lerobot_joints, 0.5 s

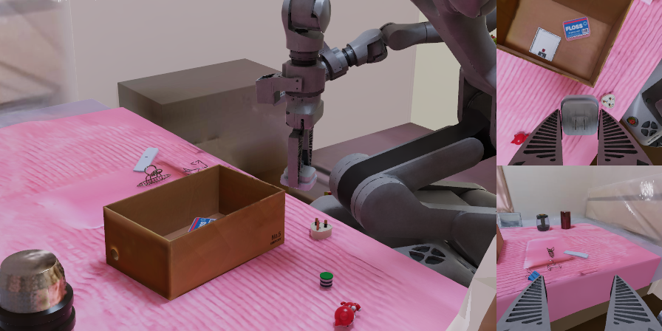R joints -127 3 9 -163 4 -17 5, 341 -272 162, 93 -3 -37, -2 -100 3, 119. L joints -85 51 143 -95 -83 71 -31, 479 354 190, 0 0 -100, -62 -79 0, 68. Camera 1016 1764 833, -27 -88 -38, -96 29 0
{"right_j1.pos": -126.9, "right_j2.pos": 3.5, "right_j3.pos": 8.8, "right_j4.pos": -162.6, "right_j5.pos": 4.1, "right_j6.pos": -17.1, "right_j7.pos": 5.0, "right_grip.pos": 99, "left_j1.pos": -84.6, "left_j2.pos": 50.6, "left_j3.pos": 142.6, "left_j4.pos": -95.2, "left_j5.pos": -83.3, "left_j6.pos": 71.1, "left_j7.pos": -31.1, "left_grip.pos": 57}

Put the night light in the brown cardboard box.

{"right_j1.pos": -126.9, "right_j2.pos": 3.5, "right_j3.pos": 8.8, "right_j4.pos": -162.6, "right_j5.pos": 4.1, "right_j6.pos": -17.1, "right_j7.pos": 5.0, "right_grip.pos": 99, "left_j1.pos": -78.3, "left_j2.pos": 38.3, "left_j3.pos": 140.7, "left_j4.pos": -78.9, "left_j5.pos": -100.3, "left_j6.pos": 69.2, "left_j7.pos": -23.2, "left_grip.pos": 22}
